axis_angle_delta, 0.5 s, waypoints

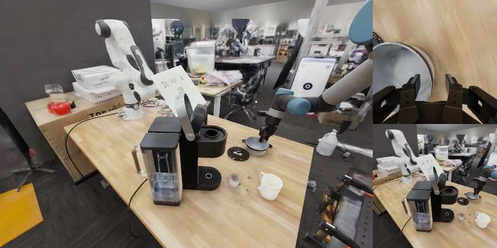R 557 -199 54, 4 24 -97, -16 -96 -25, 40. Camera 266 594 594, 69 -52 -50, -61 -79 -3

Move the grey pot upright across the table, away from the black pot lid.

position: 0.1 0.3 -0.2; rotation: 0.29 0.58 0.76 0.1; gripper: 4.0
